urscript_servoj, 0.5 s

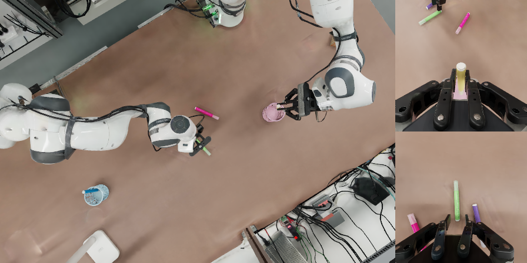R joints 40 39 13 -98 -27 143 62, 443 23 41, 17 4 -98, 18 -98 -1, 40. L joints 26 19 -26 -105 -28 101 131, 532 413 225, -32 -55 -77, -87 49 0, 14. Camera 476 29 1382, -4 2 -100, 53 85 0
servoj([0.6931, 0.6867, 0.2341, -1.7107, -0.4680, 2.5002, 1.0806]) # right
rq_move(134) # right
servoj([0.4495, 0.3311, -0.4597, -1.8404, -0.4810, 1.7680, 2.2790]) # left
rq_move(212) # left

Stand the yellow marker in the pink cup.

servoj([0.7068, 0.7159, 0.2201, -1.6720, -0.5033, 2.5059, 1.0902]) # right
rq_move(135) # right
servoj([0.4434, 0.3477, -0.4583, -1.8222, -0.4843, 1.7594, 2.2722]) # left
rq_move(255) # left
